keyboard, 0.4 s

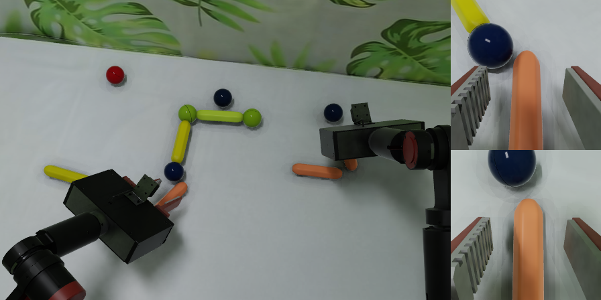R 219 887 473, -7 85 53, 99 0 13, 41. L -102 885 358, 50 67 55, 74 -1 -67, 41. Camera 932, 0 90 45, 100 0 0

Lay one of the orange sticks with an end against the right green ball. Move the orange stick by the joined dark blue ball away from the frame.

R> d1 f9 x2 L> f10 x1
